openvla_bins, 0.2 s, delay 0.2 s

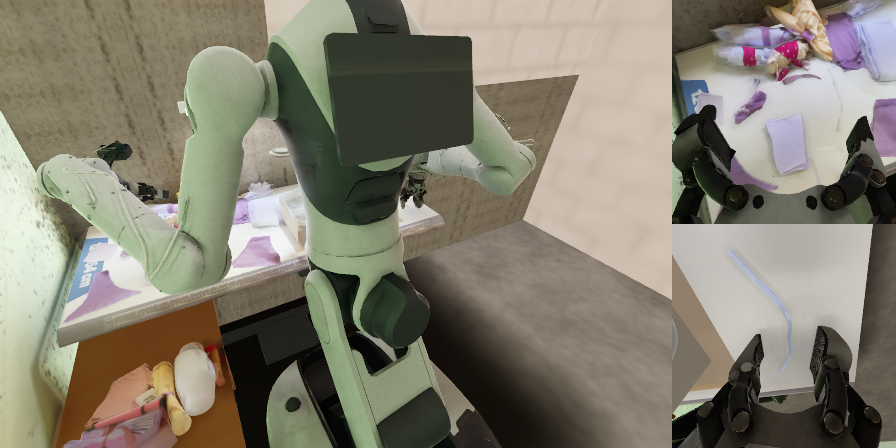R 289 -73 1239, -5 72 69, 97 -14 21, 53. L -531 -75 866, -8 6 100, 99 -9 9, 121. Camera 629, 0 -84 -55

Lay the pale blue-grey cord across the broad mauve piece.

128 129 128 128 128 128 109 128 128 128 128 128 128 255
